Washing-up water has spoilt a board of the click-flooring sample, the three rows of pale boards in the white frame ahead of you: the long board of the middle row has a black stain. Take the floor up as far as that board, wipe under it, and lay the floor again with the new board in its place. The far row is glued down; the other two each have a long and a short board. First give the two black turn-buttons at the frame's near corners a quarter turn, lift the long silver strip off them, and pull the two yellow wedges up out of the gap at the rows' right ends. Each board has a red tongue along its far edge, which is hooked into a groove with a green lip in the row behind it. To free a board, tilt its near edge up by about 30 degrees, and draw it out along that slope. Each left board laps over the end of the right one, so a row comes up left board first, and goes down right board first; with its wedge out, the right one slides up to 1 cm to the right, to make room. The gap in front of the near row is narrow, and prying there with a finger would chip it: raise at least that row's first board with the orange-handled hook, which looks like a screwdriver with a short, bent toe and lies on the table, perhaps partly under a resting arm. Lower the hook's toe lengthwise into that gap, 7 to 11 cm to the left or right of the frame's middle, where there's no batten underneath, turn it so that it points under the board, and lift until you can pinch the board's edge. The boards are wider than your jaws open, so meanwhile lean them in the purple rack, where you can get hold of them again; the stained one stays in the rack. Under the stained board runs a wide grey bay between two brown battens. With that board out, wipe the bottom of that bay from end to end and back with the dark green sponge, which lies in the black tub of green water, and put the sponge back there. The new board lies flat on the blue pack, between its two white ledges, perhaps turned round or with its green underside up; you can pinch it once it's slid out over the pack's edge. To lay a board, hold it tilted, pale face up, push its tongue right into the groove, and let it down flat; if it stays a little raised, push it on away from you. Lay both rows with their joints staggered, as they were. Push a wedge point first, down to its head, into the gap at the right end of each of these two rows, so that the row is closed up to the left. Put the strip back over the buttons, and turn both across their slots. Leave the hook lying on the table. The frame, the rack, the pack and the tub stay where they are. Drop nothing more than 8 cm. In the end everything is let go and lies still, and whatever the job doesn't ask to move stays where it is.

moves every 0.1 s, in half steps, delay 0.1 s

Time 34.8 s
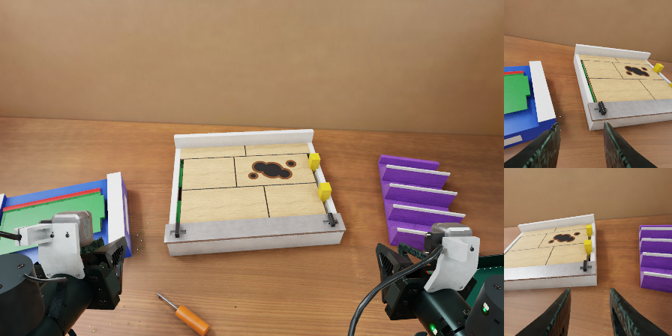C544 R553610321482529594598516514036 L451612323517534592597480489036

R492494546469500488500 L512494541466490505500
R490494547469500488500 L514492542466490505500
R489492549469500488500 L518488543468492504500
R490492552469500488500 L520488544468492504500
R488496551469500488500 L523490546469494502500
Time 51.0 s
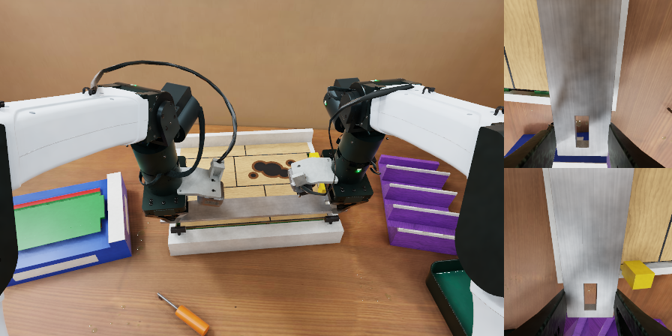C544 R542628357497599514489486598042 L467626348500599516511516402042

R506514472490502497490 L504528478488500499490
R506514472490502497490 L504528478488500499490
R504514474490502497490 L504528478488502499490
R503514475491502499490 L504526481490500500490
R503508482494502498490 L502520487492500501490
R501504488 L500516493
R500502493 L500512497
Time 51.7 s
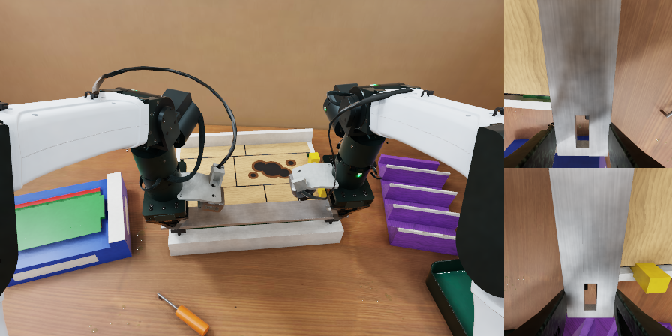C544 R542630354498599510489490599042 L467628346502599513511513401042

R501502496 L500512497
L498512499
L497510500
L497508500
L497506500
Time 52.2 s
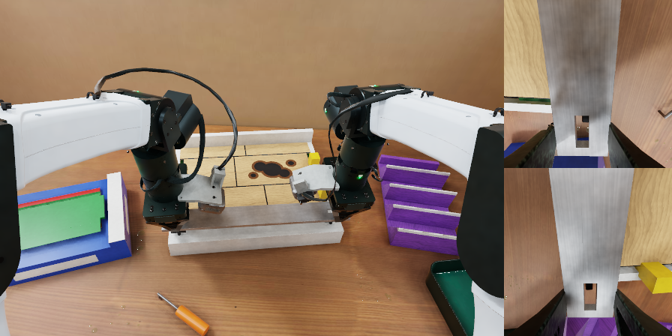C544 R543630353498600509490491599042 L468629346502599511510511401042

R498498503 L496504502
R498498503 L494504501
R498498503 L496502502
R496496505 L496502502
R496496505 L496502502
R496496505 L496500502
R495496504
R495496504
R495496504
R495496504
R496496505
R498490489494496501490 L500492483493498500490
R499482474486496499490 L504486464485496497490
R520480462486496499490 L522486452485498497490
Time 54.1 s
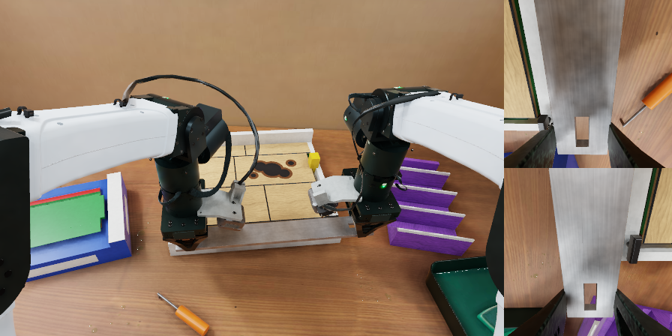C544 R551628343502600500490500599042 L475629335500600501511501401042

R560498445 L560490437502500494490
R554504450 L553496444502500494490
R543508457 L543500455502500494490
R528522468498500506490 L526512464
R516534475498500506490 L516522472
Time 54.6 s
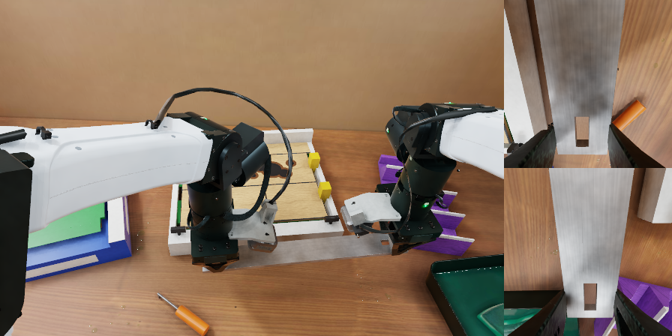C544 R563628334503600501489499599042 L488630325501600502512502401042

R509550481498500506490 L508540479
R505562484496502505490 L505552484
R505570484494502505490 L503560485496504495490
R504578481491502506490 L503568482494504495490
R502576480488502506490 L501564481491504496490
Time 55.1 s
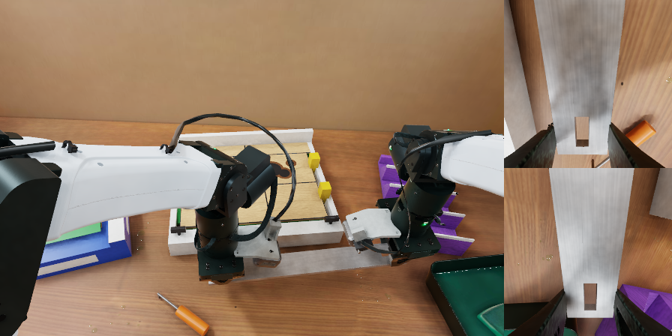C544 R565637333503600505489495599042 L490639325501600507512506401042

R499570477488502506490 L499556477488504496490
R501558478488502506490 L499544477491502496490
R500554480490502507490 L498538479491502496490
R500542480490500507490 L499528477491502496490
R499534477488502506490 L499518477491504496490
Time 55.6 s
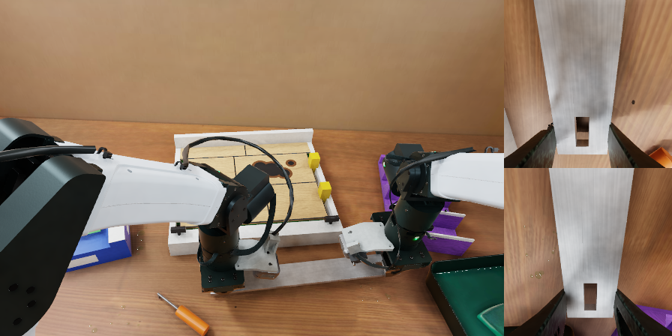C544 R565645333503600505489495599042 L490647325501600506512506401042

R500526480490502507490 L498512479492502494490
R500526480490502507490 L500512480492502494490
R500526480490502507529 L498510479492504494529
R500524480490502507529 L498510479491504496529
R505520486492502501518 L498508479491506496518
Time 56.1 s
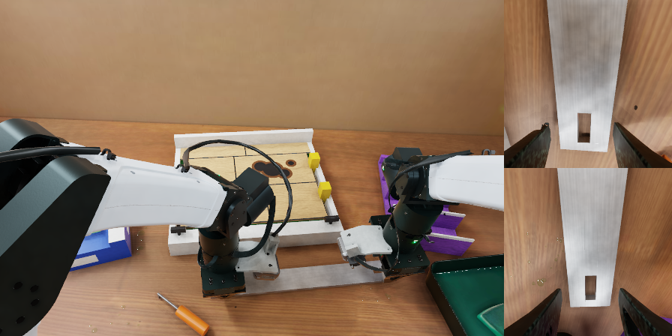C544 R563647332499600503488497599060 L490648325501600506515506401061

R512512494495502496500 L497506480491510499500
R514506498497502493500 L499502484492510497500
R516504499499502494500 L501500488494508498500
R513480499509502494500 L503476492502508497500
R513458499517502493500 L504452498509508494500
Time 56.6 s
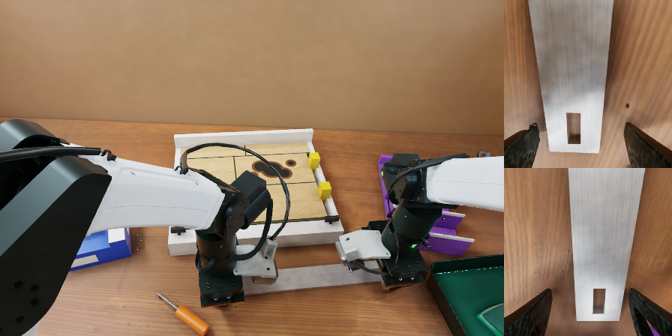C544 R563649330497600500489500599070 L490649323502600503514502401070

R508440506525502493500 L506436502516506492500
R508428516532502494500 L511428508520504490500
R507448515524502495500 L509450504515504493500
R505468511515502496500 L504474501507502497500
R505480511511502495500 L503488500
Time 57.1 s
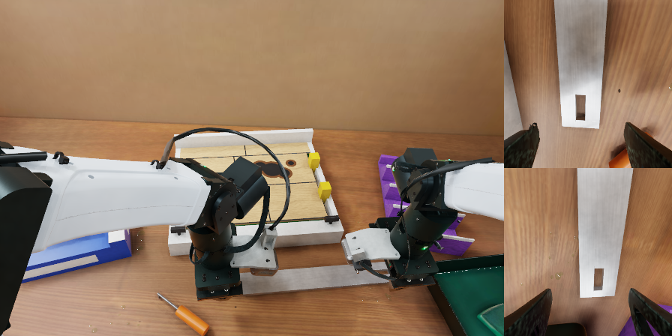C544 R564642329498600508489491599070 L490641323507599509512508401070

R505482511509502494500 L503488500
R505480514511502495500 L504488501
R505480514511502495500 L503488502
R503484512510502497500 L503488502506502499500
R503490507 L505488504506502499500
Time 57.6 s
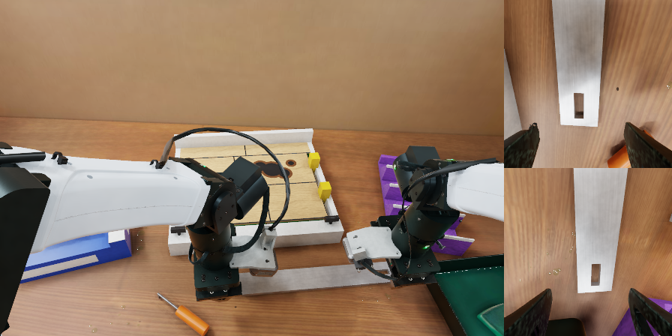C544 R564641329499599511489489599070 L490641323506599508512507401070

R500496503 L503492502
hold
hold
hold
R493484510504510508474 L495492489497510510474
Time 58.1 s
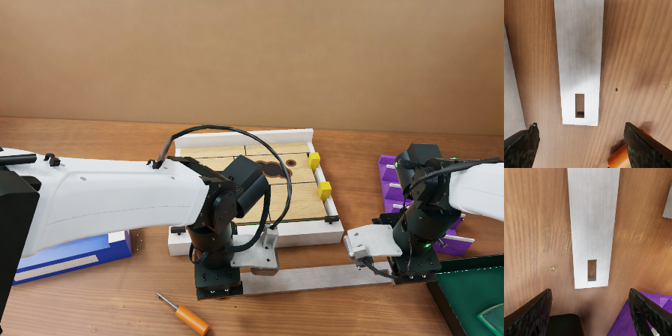C544 R565640330500599513490487599070 L490640323507599509511509401070

R485468521508522516474 L491482479494520518474
R479456532514530522487 L492476474492528524488
R473448544519536529500 L499472487496530522500
R470448548519538531500 L498476489495532524500
R469450546519540536500 L495484486493534527500
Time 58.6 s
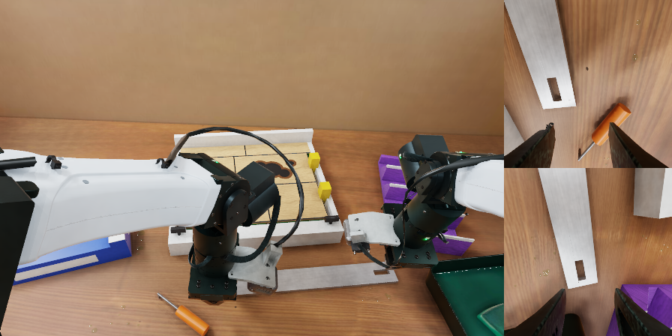C544 R563635333496598519505481598044 L487636315494600502496502400045

R468454551519542536500 L492494487490534527500
R468454551520542537500 L489502487489534529500
R466456550520540537500 L488504486488534531500
R464456546519540536500 L489504487487536528500
R463464540516540536500 L491506491487536528500
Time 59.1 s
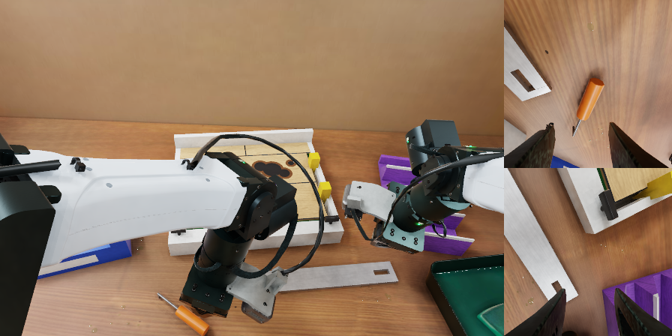C544 R559630341486593533531473591044 L484634309477597497476492403045

R466472537515540538500 L491508491487536528500
R462480532512540538500 L492514494487534528500
R460488525509538539500 L492518494486532527500
R460490525510538537500 L496516502491522519500
R462492525509538536500 L501512506495512511500
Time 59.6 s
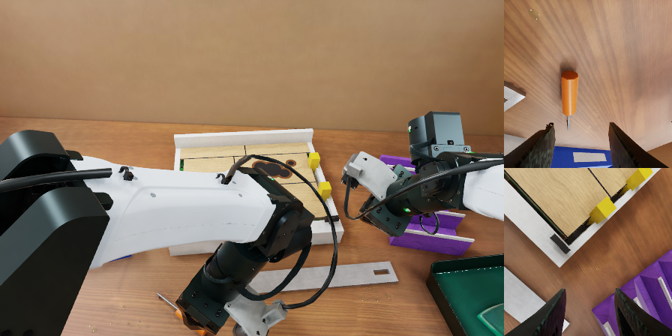C544 R555624350481584551559468574044 L481634305459591496458477412045

R462494525509538536500 L503506510498506506500
R467498525509538536500 L504506508
R471504526507540535500 L504508508
R474508526508542533500 L505508506
R476514527506542532500 L502506504
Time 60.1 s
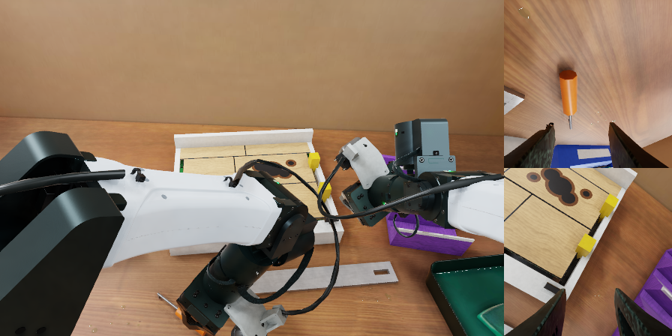C544 R549621358478570568582476551044 L481635305456590496454474415045

R477524525504542532500 L502504504
R481534526502542531500 L502500501
R485544521499538529500
R489546515496532522500
R493542513495526516500
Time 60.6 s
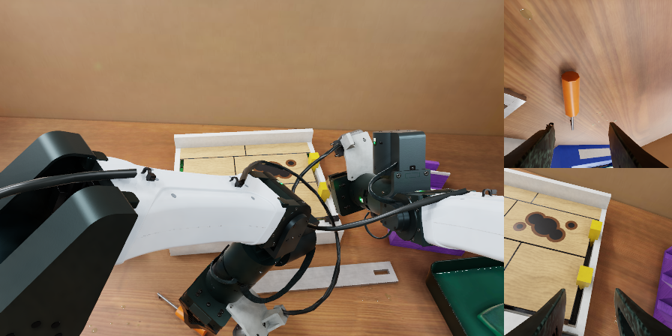C544 R544620364483559579595488530044 L481636306455589496454473415045

R493540510495522514500
R493538510496520512500
R491540509497518510500
R491540509497516510500
R494540505495512506500
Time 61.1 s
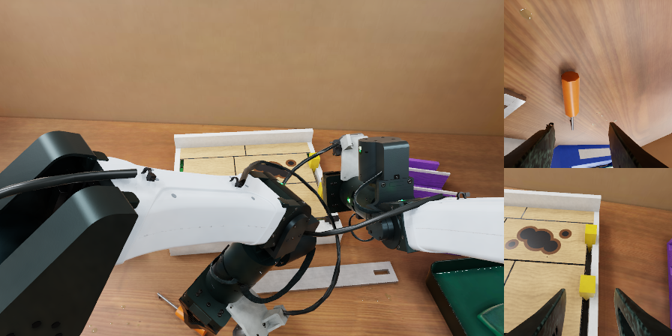C544 R543623368488554583599498515044 L481636306455589496454473415045

R496536502495508504500
R496530499494504501500
R494528498493502500500
R494526498493502500500
R494526498494500498500
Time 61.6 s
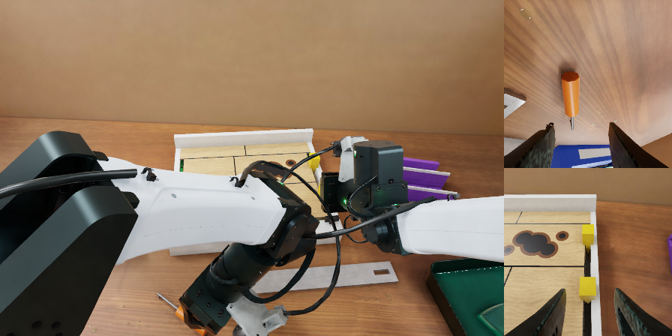C544 R543624368491554584599501511044 L481636306455589496454473415045

R496520499
R497512500
R499504502
hold
hold
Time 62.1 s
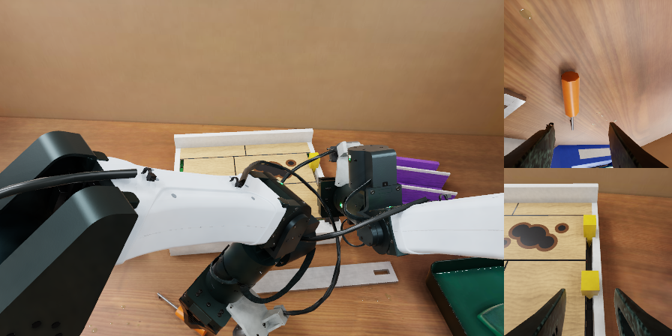C544 R542627368491556582599500511044 L481636306455589496454473415045

hold
R500506507 L498518503504510505488
R498514513 L494534505508520513488
R499522519 L489544505508524516494
R499520522 L478546499506522519500
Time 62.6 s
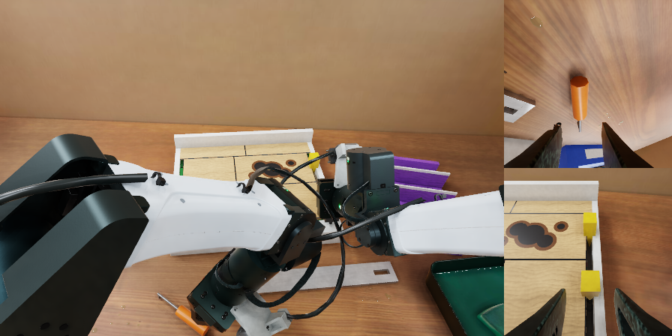C544 R542630368491556582599500511044 L483638307454589502450475417033

R498514526 L478540499504516515500
R498508530 L481536499502510511500
R498504533 L481534496499506509500
R499502532 L482534494498504506500
R501494526 L483526493498504506500
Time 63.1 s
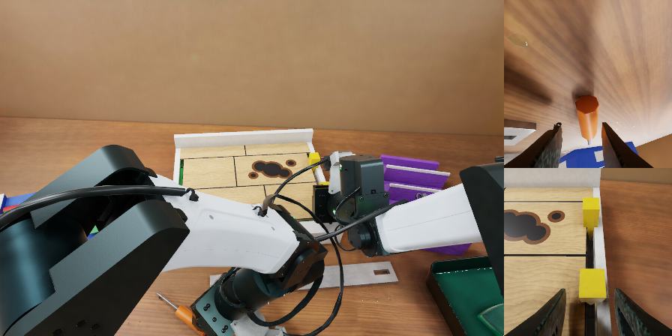C544 R542637371491558581599500511044 L482645308450586508446475420033

R502488521 L483516493496502505500
R503482517 L483510493496502505500
R503482517 L483510493496502505500
R503482517504500501465 L483510493
R503482517504500501465 L485510494
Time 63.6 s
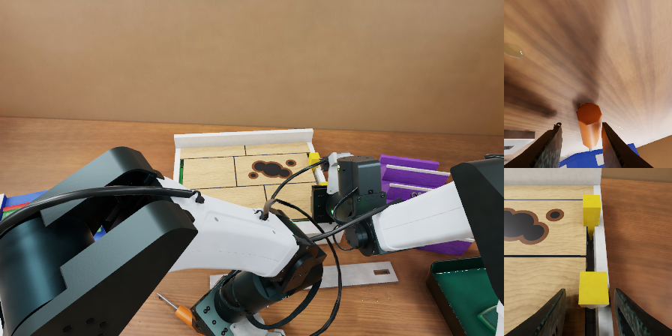C544 R541637372491558581599500511035 L482647307449586508445475420033

R502486511504500501484 L487506493
R496494505502498501491 L492504497
R496496502500496500491 L496502499
R496496502502498501491
R496496502
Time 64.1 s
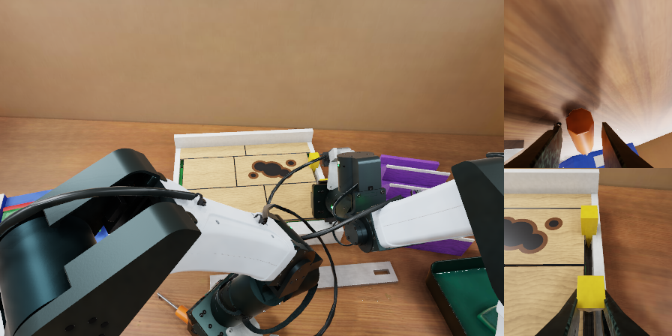C544 R542636374492556582600499510019 L480648306447585507445473421033

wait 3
R497486500503498502490
R499472502506498502490
R497458500509498501490
R497444500512500504490
R500430500516500505490
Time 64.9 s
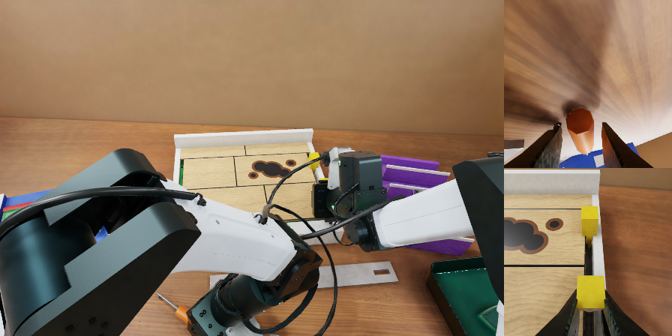C544 R542635374491556583599500510019 L480648306447585507445473421033

R501422498518500503490
R504440498513502502490
R506452495512502501490
R507458493509504501490
R507456493510504500490
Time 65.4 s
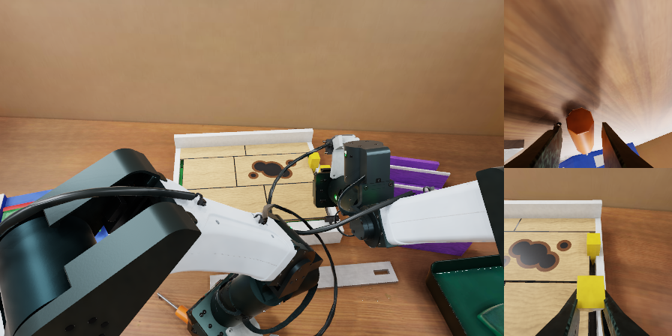C544 R540627375489549586599502512019 L480648306447585507445473421033

R507456493510504500490
R509462491508504499490
R509464491507504500490
R509464491507504500490
R509466491507504500490
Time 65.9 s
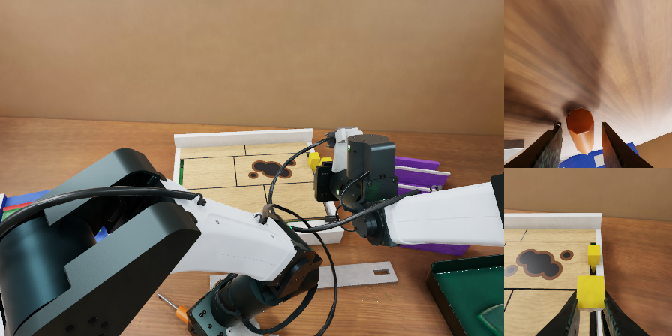C544 R540622375488546588599502512019 L480648306447585507445473421033

R509474491506504499490
R509478491504504498490
R509482491504504498490
R509482491504504498490
R511482491503506500490
R511482491503506500490
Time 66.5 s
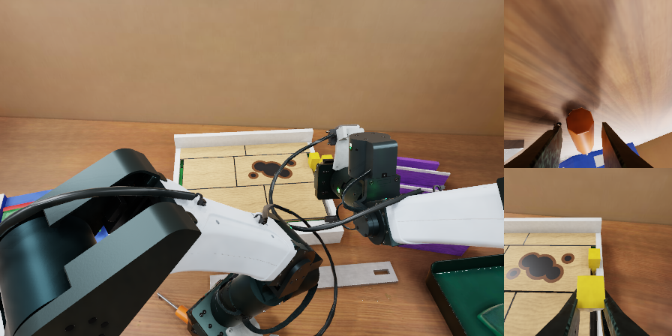C544 R540620375488545589599502513019 L480648306447585507445473421033

R509488491
R509502491
R509512491
R507512493
R504504498
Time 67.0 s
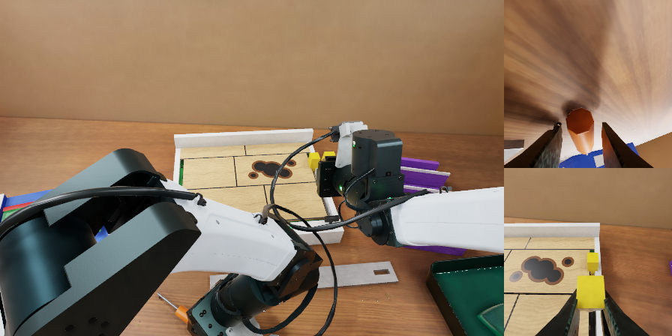C544 R541617374489543589599502512019 L480648306447585507445473421033

hold
hold
hold
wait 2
R517490490492500504490
R535482479481500509490
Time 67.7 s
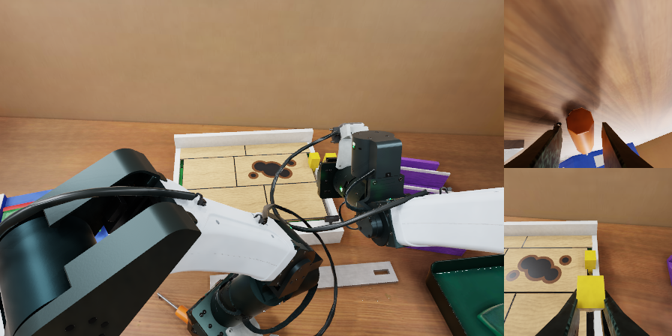C544 R542618374490545589599502510019 L480648306447585507445473421033

R543468472478500514490
R540454475479500519490
R529452474478500524490
R524458470477500525490
R519468464474502526490
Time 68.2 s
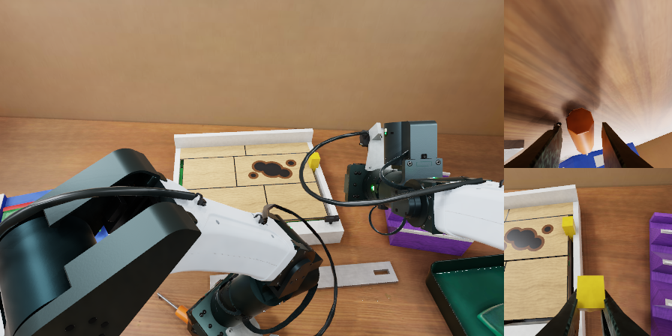C544 R553619363491566575600509503019 L480648306447585507445473421033

R515474459473502527490
R511478458472504524490
R509478457472506524490
R503482455472508524490
R501486454474512523490
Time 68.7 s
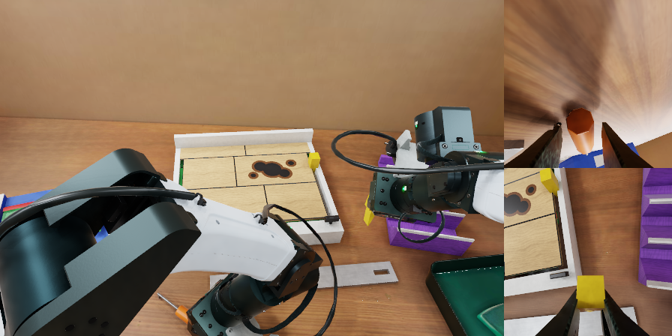C544 R558619350487582555598520493019 L480648306447585507445473421033

R498488452472514522490
R496492450470514520490
R495494449471516519490
R490498449471518519490
R486500445470520518490
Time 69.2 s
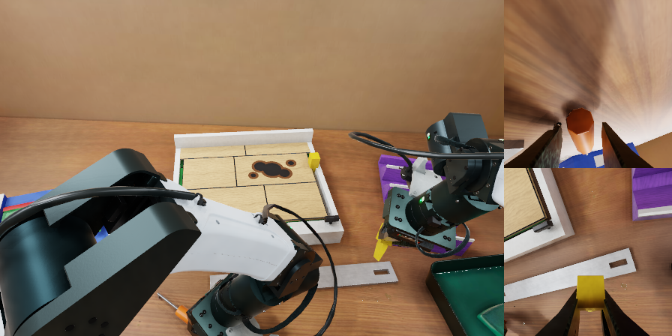C544 R559622332483594528593525474019 L480648306447585507445473421033

R481504444468520516490
R478508442469522515490
R473512438468522514490
R466520431463524513490
R461528425459524512490
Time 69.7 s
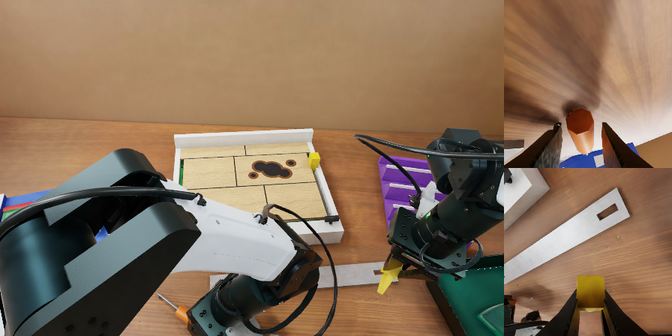C544 R557624317480598508587522455019 L480648306447585507445473421033

R468522449472518512490
R465522450473518510490
R459524441469518509490
R462522447471514509490
R458526449471518509490
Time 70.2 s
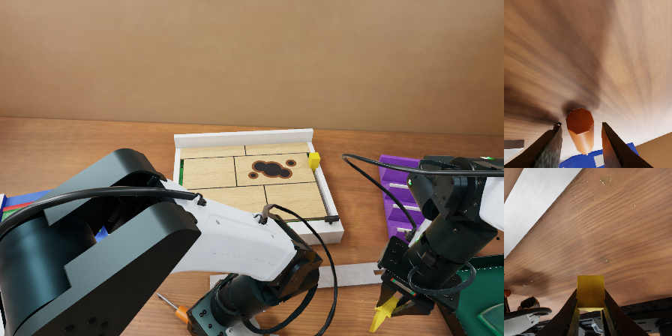C544 R552629304477597490580513441019 L480648306447585507445473421033

R450532446470520508490
R455528453473516507490
R458528462475516507490
R459534468478516506490
R462546470478512506490
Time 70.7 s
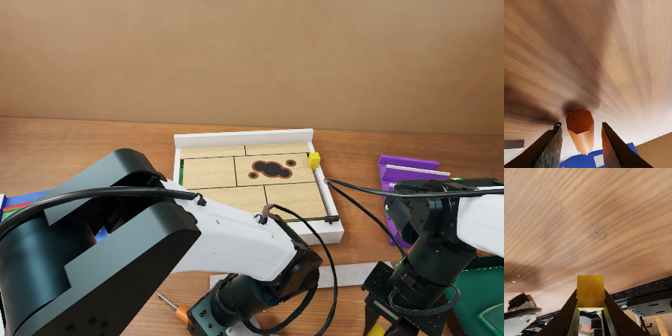C544 R546634295474594478574504433019 L480648306447585507445473421033

R469554478481510506490
R479552485484506505490
R485548487486504505490
R485542489489502505490
R487538491492500504490
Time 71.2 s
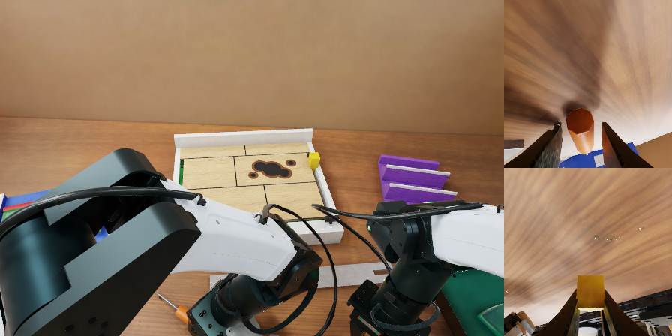C544 R543643293473593474570501429019 L480648306447585507445473421033

R488526489492500504490
R488516489491500506490
R489512492492498504490
R489510492494498505490
R489510492494498505528
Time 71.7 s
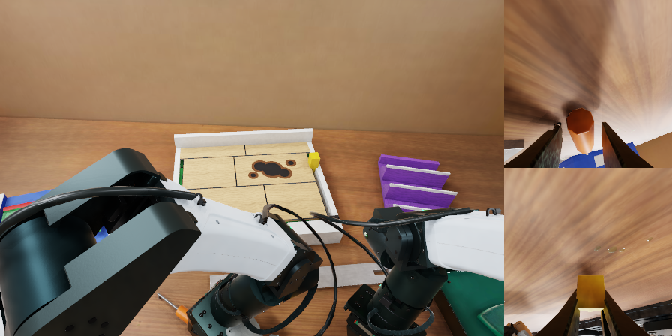C544 R543645293473593474570500428019 L480648306447585507445473421033

R490510493494498505527
R490508493494498505517
R494504495
R497502498
hold
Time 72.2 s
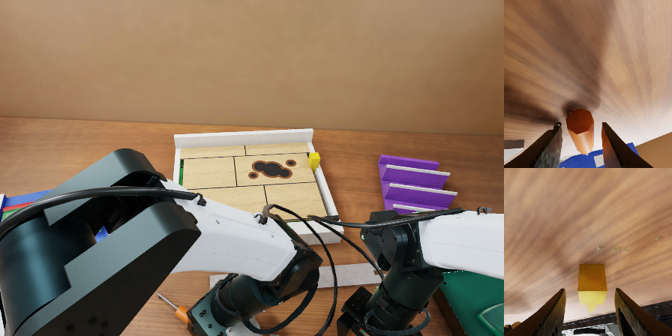C544 R542646292471591471570500428045 L480648306447585507445473421033

R499488502512500501500
R499472504525500503500
R500456507536500504500
R499448512542500506500
R501448508542500506500
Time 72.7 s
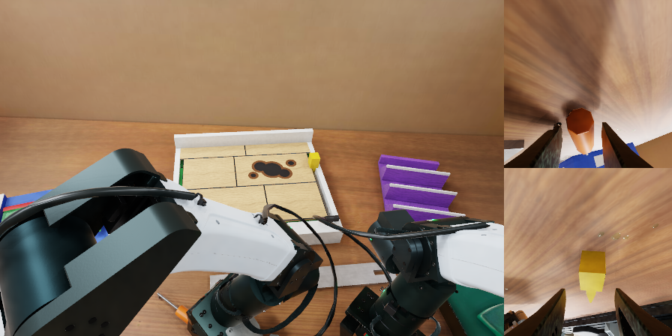C544 R541643292469593482570510429045 L480648306447585507445473421033

R501450506540500507500
R502466504526500504500
R502482501513500502500
R503494500
R503496500
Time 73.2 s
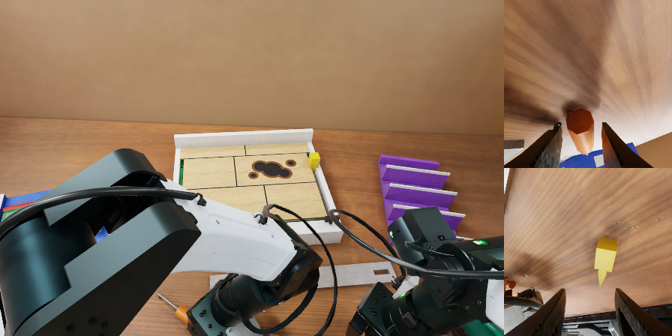C544 R541636293466594501570526433045 L480648306447585507445473421033

R503496500
R503496500
R504496501
R503496502
hold
hold
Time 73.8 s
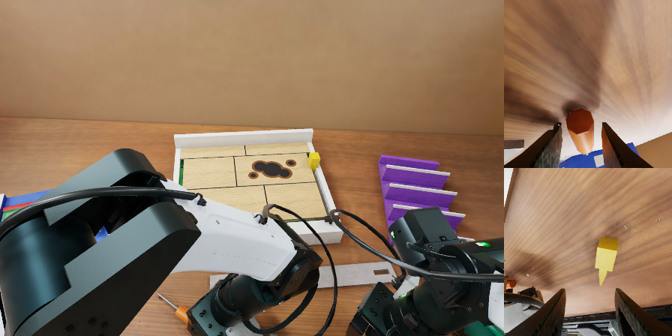C544 R541635293465594502570527434045 L480648306447585507445473421033

hold
R518488520506498495500
R535478540511496491500
R546468566522490486500
R549464582526486484500
R545470575523484482500
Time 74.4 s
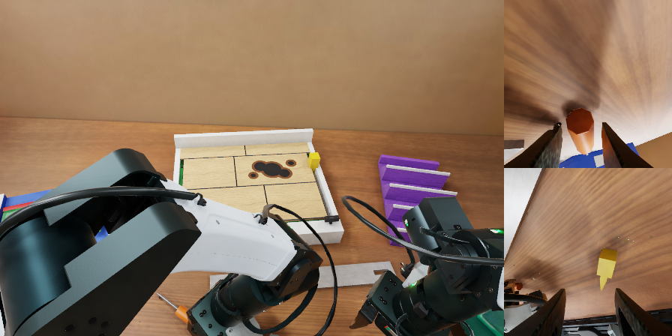C544 R545632298467594507571529436045 L480648306447585507445473421033

R542472578524484480500
R540472584527484480500
R540470591530484480500
R538472594528484478500
R537474596529482477500
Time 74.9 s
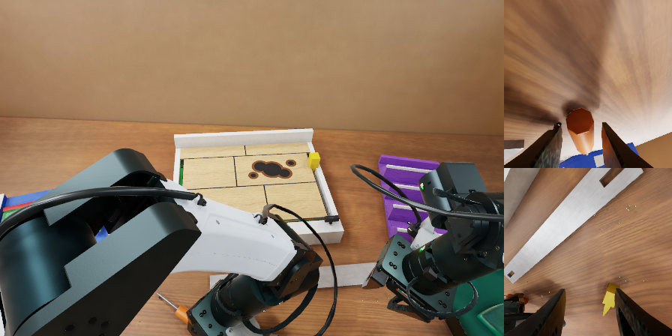C544 R552627312474595519579532448045 L480648306447585507445473421033

R535476592528484478500
R529478593528484478500
R524478596529484477500
R521480590527486480500
R517482589525486479500
